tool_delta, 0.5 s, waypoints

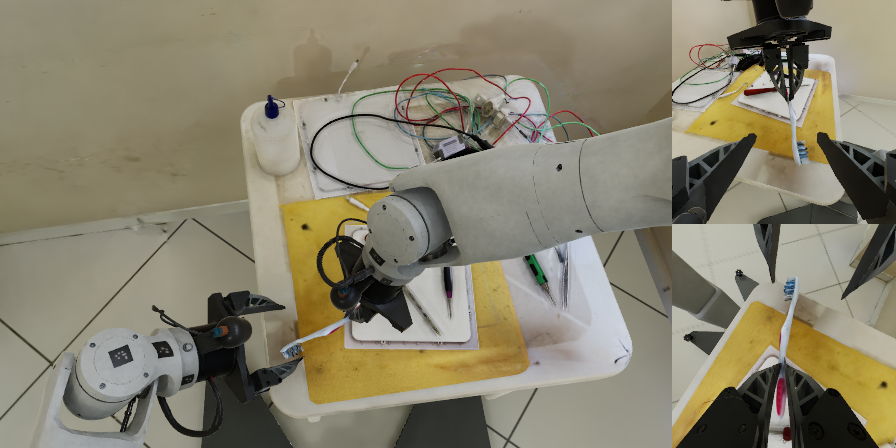R 22 765 185, -27 94 -21, -59 0 80, 9. L -70 743 155, 72 62 32, 39 2 -92, 82. Camera 846, 0 92 40, 100 0 0

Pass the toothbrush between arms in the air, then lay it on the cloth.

R500499501500500500491 L504516508496501501500
